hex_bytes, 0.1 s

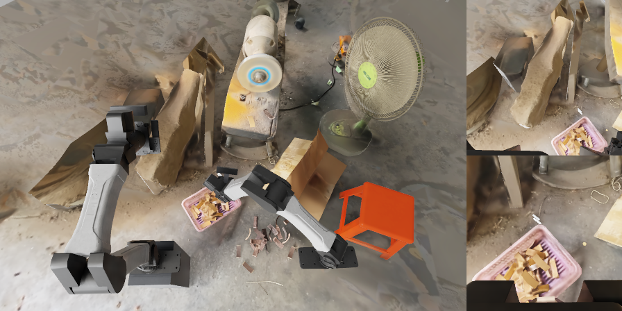R -20 1124 418, -1 83 56, 99 7 -9, 19. L -270 702 427, -3 68 74, 100 0 4, 73. Camera 1402, 2 87 49, 100 -2 0

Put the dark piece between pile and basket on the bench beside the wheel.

93483474B84480E7CDFFF80080080080080080002F
